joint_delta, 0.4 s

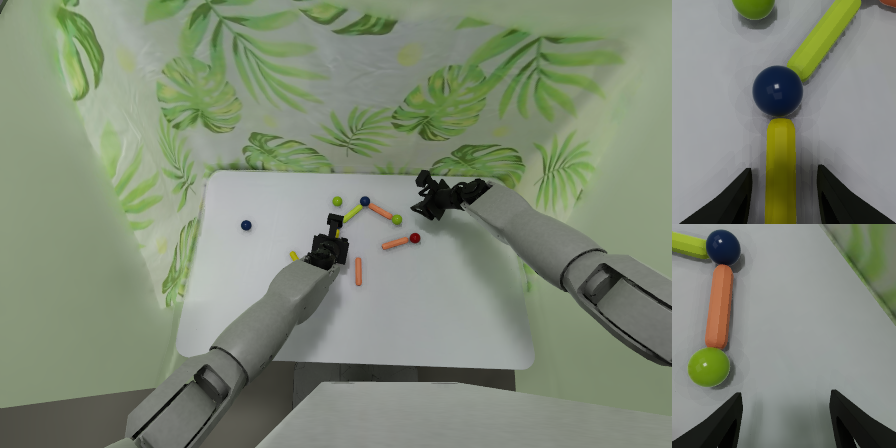R joints -31 -29 61 46 -23 -5 33, 621 -179 66, 33 53 -78, 85 -53 0, 54. L joints 6 18 -43 -67 36 20 -18, 507 78 23, 60 -15 -79, -24 -97 1, 41. Torso joints -50. Base. Head 0 66. Camera 159 63 984, 39 1 -92, 0 -100 -1

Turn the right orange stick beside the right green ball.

R500500500500500500500501 L502551470417486558543501 B500500500 E500500
